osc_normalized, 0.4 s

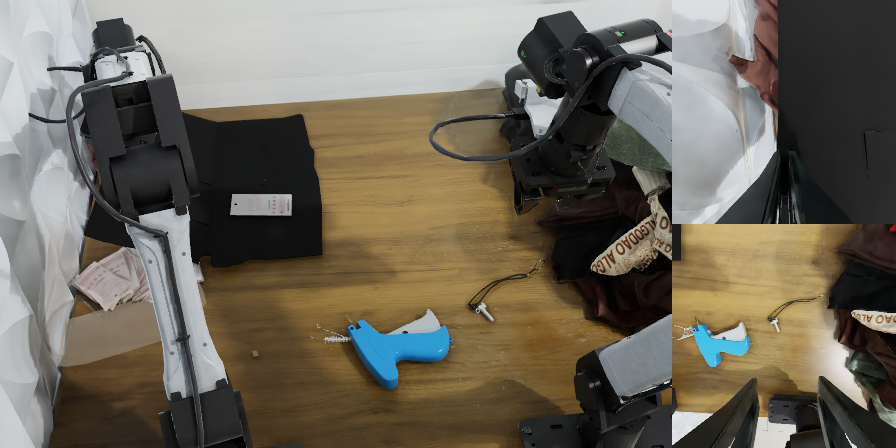R 202 -172 233, 23 6 -97, 7 -100 -4, 47. L 524 377 106, 43 31 -85, -10 -92 -38, 9. Camera -444 143 869, 71 -8 -70, -11 -99 0

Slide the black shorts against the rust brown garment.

[0.000, 0.000, 0.000, 0.000, 0.000, 0.000, 0.02, 0.000, 0.018, -0.075, 0.004, 0.000, -0.002, 1.00]
